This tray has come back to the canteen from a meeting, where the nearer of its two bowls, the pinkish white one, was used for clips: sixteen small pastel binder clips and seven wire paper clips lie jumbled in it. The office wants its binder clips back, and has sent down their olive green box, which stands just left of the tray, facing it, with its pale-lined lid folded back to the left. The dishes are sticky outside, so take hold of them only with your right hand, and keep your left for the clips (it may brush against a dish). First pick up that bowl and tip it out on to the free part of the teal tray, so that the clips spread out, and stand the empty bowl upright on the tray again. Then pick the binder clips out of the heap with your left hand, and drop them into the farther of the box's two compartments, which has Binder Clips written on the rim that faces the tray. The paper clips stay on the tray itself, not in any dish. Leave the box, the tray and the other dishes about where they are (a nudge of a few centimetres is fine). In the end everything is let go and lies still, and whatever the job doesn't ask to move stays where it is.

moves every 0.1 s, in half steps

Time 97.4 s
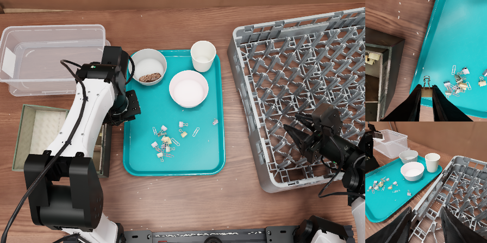C572 R564675308436540566573502569039 L456700315500600499596501529016

L423482470500530498500
L423486468498530498500
L425492470498528498500
L432494473500528498500
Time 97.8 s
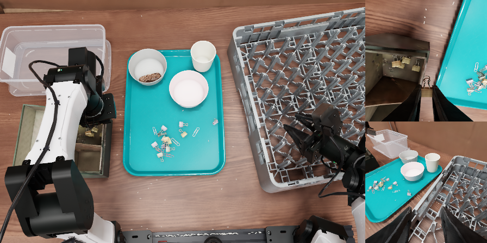C572 R564675308436540566573502569039 L442698313500600498598501520016

L452496476500524498500
L466506479500520498500
L476514480500516498500
L478520478498512498500
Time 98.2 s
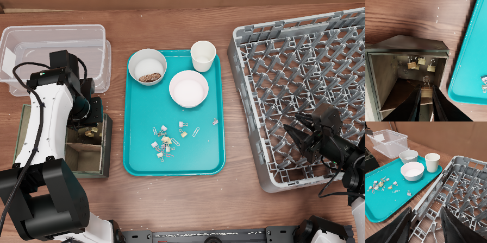C572 R564675308436540566573502569039 L435699311500600498599501513016

L482522481500510498500
L487522483500510498500
L488522481498508498500
L490520481498508496500
